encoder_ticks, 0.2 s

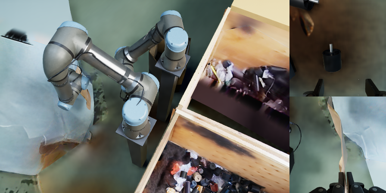R joints -263 -146 -116 2 63 -104, -573 -49 731, -22 40 -89, -94 -34 8, 7. L joints 124 -226 -57 -6 91 -47, -249 219 128, 27 16 -95, -95 18 -24, 66. Camera 238 -588 2197, -20 38 -90, 89 46 0
-940,387,725,2074,2764,865,7,3457,-524,1394,1975,3080,1514,66

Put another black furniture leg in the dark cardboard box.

-940,387,725,2074,2764,865,0,3542,-585,1461,1958,3056,1575,66
